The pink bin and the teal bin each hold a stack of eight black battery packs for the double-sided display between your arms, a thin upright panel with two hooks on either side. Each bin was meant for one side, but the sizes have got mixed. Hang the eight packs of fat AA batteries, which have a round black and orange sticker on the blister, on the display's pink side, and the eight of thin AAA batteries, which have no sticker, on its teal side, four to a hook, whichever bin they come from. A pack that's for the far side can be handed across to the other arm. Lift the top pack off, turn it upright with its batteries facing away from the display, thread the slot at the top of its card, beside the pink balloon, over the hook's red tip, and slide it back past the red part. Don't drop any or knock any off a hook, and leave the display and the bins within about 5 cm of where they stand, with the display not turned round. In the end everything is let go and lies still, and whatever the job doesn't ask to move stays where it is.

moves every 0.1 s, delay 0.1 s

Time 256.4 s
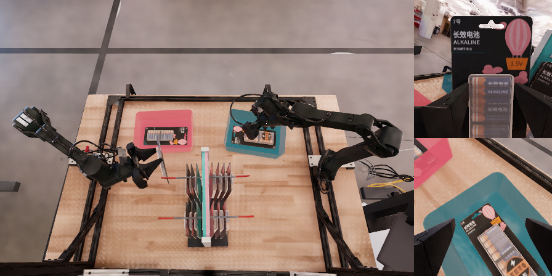C564 R537728376453580537569507572079 L456698331590493542536461415050

R506506499499492493500 L495501486505508502490
R505505499499492494500 L495501486505507502490
R505505498498492494500 L495501486506507502490
R505506499498492493500 L496501486506507502490
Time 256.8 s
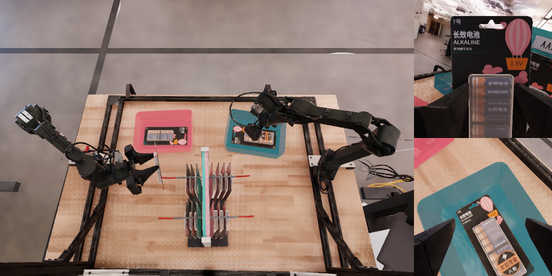C564 R539730376456585530560503580079 L454698325595492531528468409050

R505505499499492493500 L496501486506507502490
R505506499499491494500 L496501485506507501490
R505506499498491494500 L496502486507507501490
R505506499498492494500 L496501487507507501490
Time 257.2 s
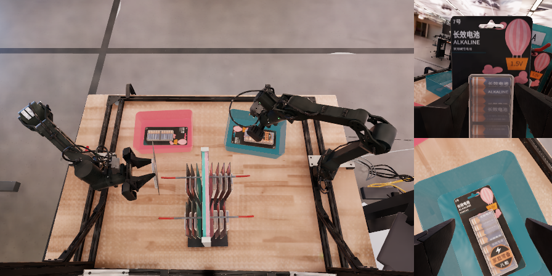C564 R541732375461589524552500585079 L452699320597492523520476405050

R505505498498492494500 L497501486506507502490
R505505499499492494500 L497501487506506502490
R504503500499494496500 L498500491505504501490
R503503499499495497500 L499500492505503501490
